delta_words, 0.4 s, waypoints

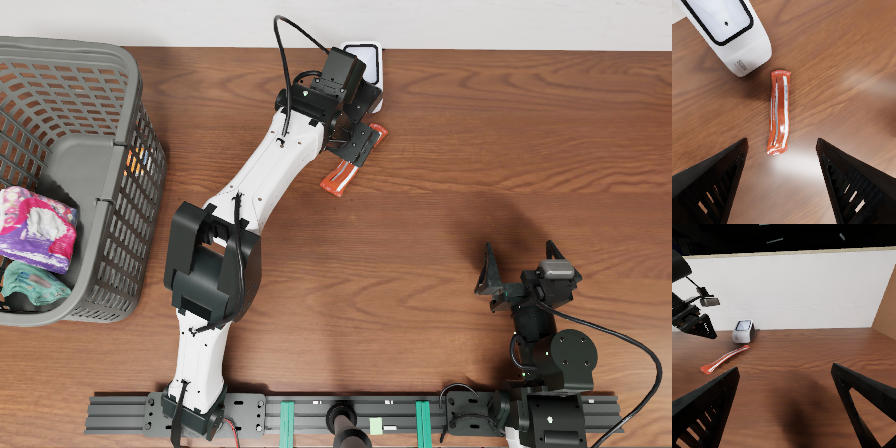R 294 706 213, -4 5 100, 100 1 4, 94. L 36 766 438, 28 90 33, 83 -5 -56, 71. Camera 902, 1 94 34, 100 -2 0

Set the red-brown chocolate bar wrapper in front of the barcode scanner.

R right 0 tipaway 0 L up 3 tipaway 0 open 1
